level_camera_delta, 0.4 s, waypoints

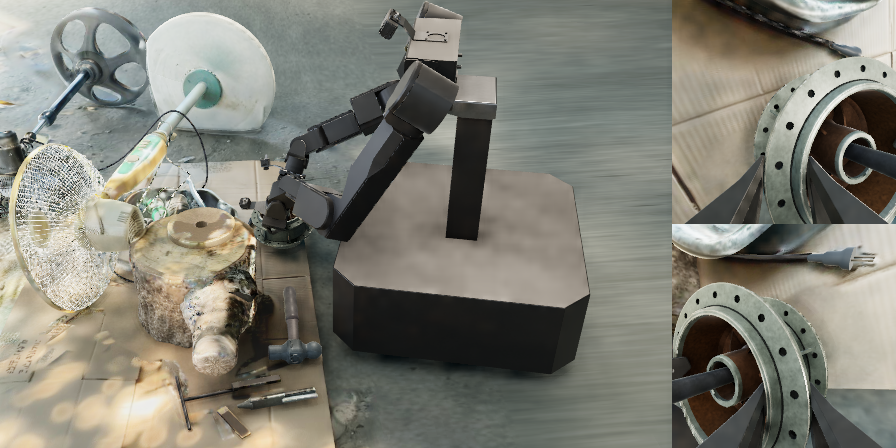R -157 1259 1968, -30 85 -43, 15 49 86, 30. L -181 1257 1822, -18 89 42, 16 -39 91, 32. Base. Camera 1386, 0 56 83, 100 0 0

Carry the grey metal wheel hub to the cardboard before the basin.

R488500507501502504470 L490496510504499501468 B500500500
